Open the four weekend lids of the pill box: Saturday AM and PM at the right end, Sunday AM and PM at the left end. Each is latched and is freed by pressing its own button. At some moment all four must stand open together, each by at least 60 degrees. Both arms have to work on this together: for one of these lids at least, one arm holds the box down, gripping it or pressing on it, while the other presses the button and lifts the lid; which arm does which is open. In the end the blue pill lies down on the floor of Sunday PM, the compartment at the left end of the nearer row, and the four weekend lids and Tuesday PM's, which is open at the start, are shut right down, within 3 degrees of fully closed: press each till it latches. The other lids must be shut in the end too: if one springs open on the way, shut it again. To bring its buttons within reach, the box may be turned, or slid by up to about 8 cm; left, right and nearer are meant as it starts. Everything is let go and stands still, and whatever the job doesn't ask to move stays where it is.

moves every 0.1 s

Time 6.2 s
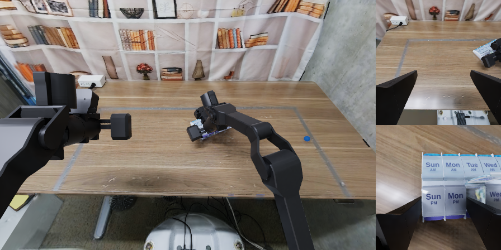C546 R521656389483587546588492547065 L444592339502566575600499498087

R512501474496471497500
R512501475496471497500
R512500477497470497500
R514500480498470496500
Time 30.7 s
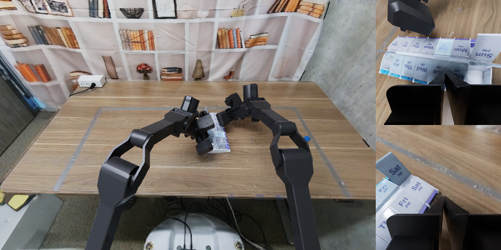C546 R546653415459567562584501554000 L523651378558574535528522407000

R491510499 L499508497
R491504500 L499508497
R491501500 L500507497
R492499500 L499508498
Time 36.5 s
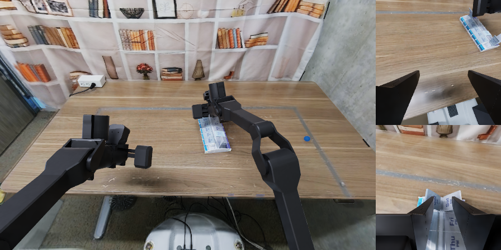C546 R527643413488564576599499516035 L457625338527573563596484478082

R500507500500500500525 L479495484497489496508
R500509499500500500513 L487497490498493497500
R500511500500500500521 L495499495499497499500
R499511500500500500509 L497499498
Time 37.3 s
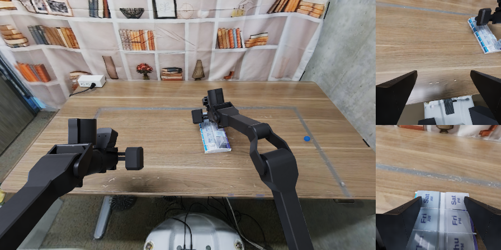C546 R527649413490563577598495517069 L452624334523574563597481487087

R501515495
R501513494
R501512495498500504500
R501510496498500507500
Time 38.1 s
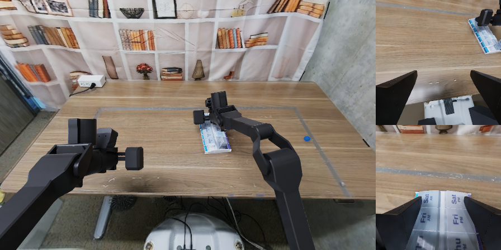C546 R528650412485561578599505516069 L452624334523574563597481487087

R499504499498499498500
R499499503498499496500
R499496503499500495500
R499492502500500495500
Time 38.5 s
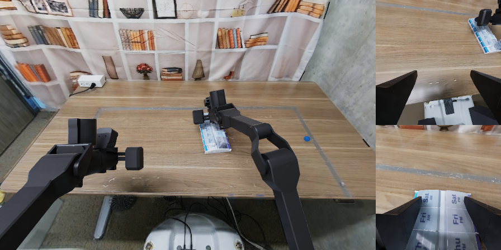C546 R527650413487564576599501516069 L452624334523574563597481487087

R500496501
R499498501
hold
hold
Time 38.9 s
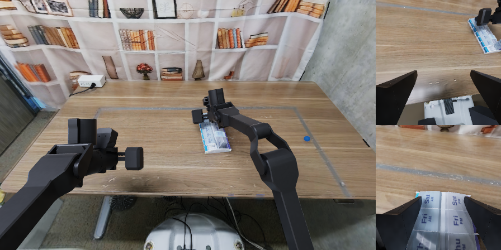C546 R527650413488564576599498517069 L452624334523574563597481487087

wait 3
R505494500
R508491500
R518480501
R523471501
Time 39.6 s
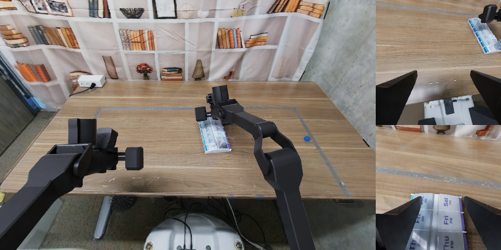C546 R530646413488564576599499516069 L452624334523574563597481487087

R531474496498502501500
R534481491496504501500
R542490483494507501500
R547496478492509501500
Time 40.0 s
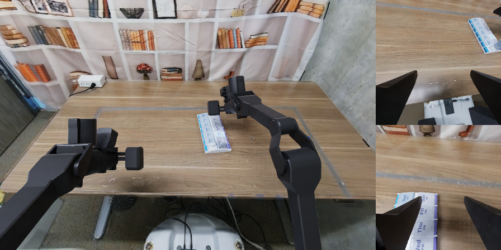C546 R544638410492567573599500511069 L452624334523574563597481487087

R553498475491510501494
R557497474491510501494
R557496472491510501494
R558497472491511502500
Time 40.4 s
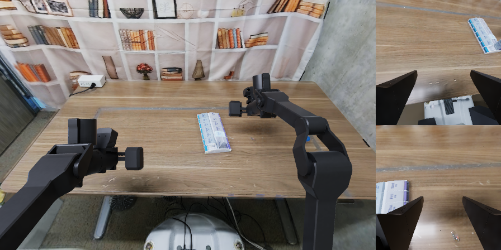C546 R566636400501576565600502496064 L452623334523574563597481487087

R558499472491511502495
R558501472490511502500
R557504472490510501500
R557505472491510501500
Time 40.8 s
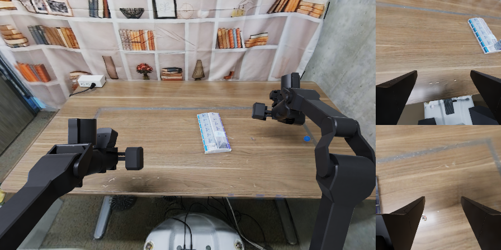C546 R592636388509585552598503478059 L452623334523574563597481487087

R557508473491510501494
R556511473491510502494
R554512474491510502500
R552512475492510501500
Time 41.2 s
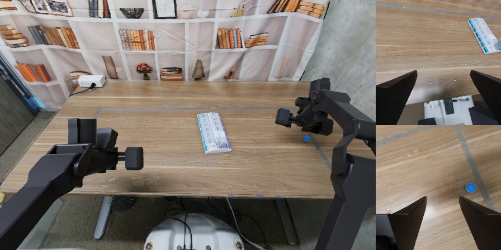C546 R615640377514591540593502464053 L452623334523574563597481487087

R543510479493508501500
R535508483494506501500
R522505490496504501500
R514502493498502500500
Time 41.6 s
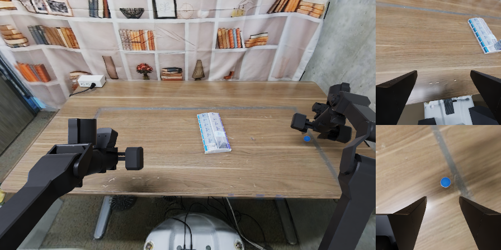C546 R627643371515593532590500457053 L452623334523574563597481487087

R506501497
hold
hold
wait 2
R502504503500500500494
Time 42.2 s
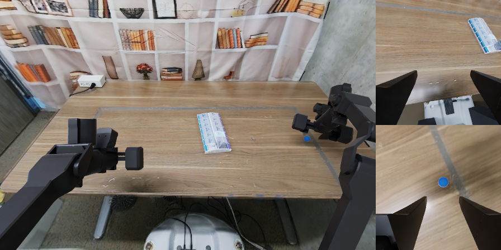C546 R628643371515594532590500457050 L452623334523574563597481487087

R505506507500500500494
R509515513500500500495
R511521518
R509523515500500500494
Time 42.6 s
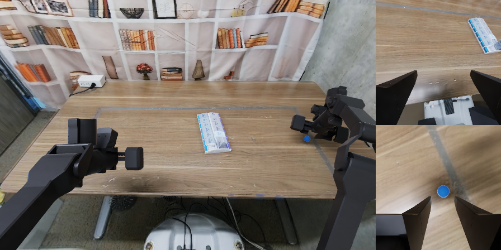C546 R631650376515594532590500457039 L452623334523574563597481487087

R506521511
R503514507
R502510505
R501505502
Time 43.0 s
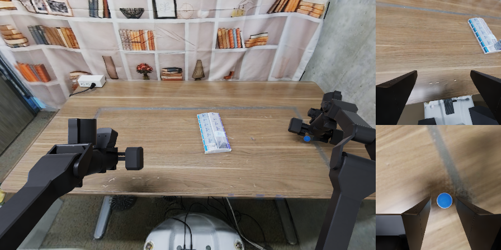C546 R632656378515594532590500457039 L452623334523574563597481487087

hold
hold
hold
hold
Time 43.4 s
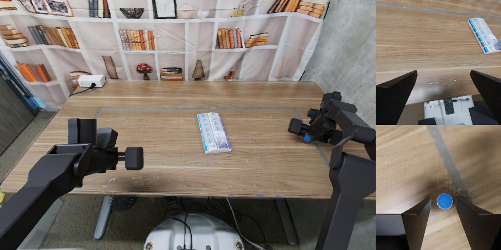C546 R632656378515594532590500457039 L452623334523574563597481487087

R500499500500500500474
R501499500500500500474
R500499500500500500486
hold
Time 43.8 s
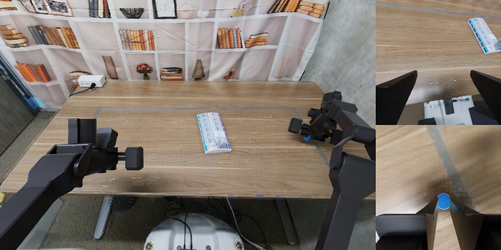C546 R632656378515594532590500457014 L452623334523574563597481487087

hold
hold
R500493500
R500485500
R499473501
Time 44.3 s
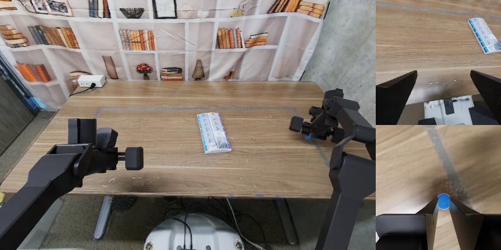C546 R632652378515594531590500457014 L452623334523574563597481487087

R498465500
R488467499500492499500
R477474498500485498500
R465488496499477497500
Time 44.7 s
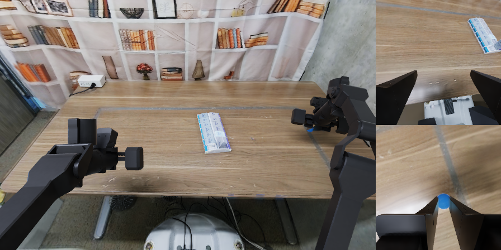C546 R627640378512593533595498470014 L452623334523574563597481487087

R456498495499473497500
R445502493499465497500
R437502492499460496500
R433502492500457495500
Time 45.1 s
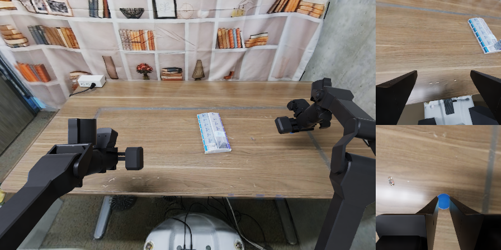C546 R608640375500594535599496512014 L452623334523574563597481487087

R433502492500457495500
R433503491499457495500
R433501491499457495500
R432502490499457495500
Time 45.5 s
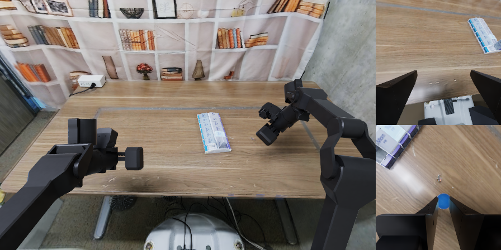C546 R578640372482594529570491571014 L452623334523574563597481487087

R433502491499457495500
R435502491499458495500
R437501491499459496500
R447502492499466497500
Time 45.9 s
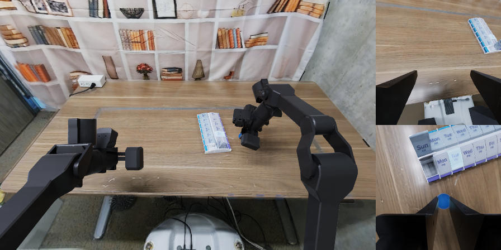C546 R552641368474595514519490598014 L452623334523574563597481487087

R457502494500472497500
R472502496500482498500
R483501497500488498500
R493500499500495499500
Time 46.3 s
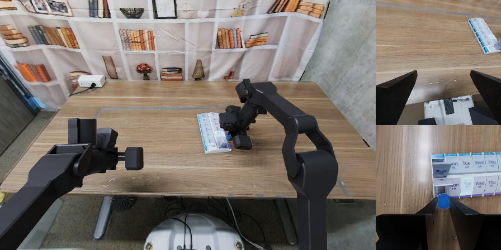C546 R542641366473596508495491599014 L452623334523574563597481487087

R497500500
hold
hold
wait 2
R497506501
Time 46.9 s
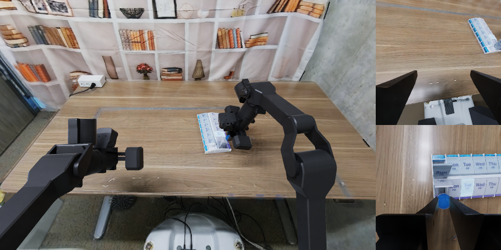C546 R541641366473596508494491599014 L452623334523574563597481487087

R494513501
R492518500
R491521500
R492517500
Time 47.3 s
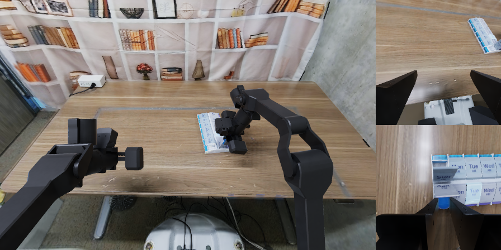C546 R538648366473596507494491599014 L452623334523574563597481487087

R494512500
R497505500500500500516
R500502500500500500516
R501500500500500500509
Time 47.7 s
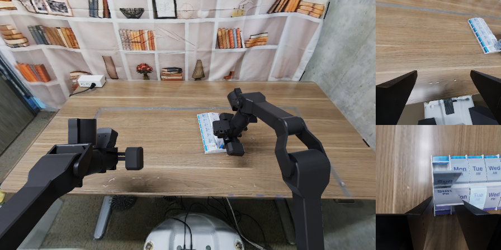C546 R537650366473596507494491599031 L452623334523574563597481487087

hold
hold
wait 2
R503492500
R505485500
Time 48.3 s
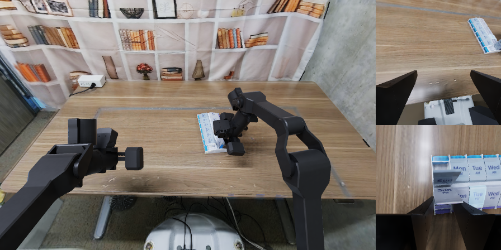C546 R538649366473596507495491599029 L452623334523574563597481487087

R509474502499510500496
R511466502498519501500
R507474501496534501488
R503485500495544501495
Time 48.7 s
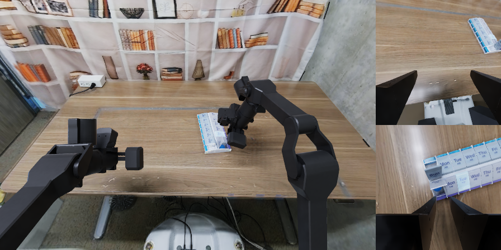C546 R541638367477597512527495596016 L452623334523574563597481487087

R500493499495542501490
R500495499496534501500
R501496499498522501494
R500497500499514500500
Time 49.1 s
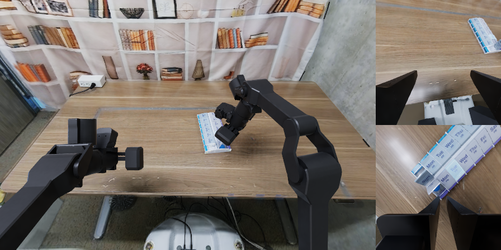C546 R541637367485597516565498576009 L452623334523574563597481487087

R501498500499506500500
hold
hold
hold
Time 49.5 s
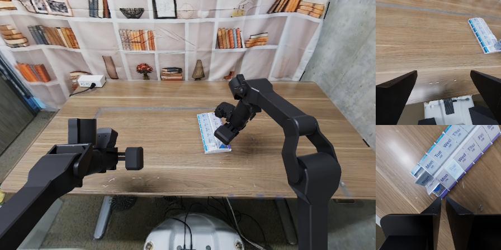C546 R542636367485598516568498574007 L452623334523574563597481487087

hold
R497499500500505500500
R495500500499509500500
R490500499498519501500
R486499498497528501500
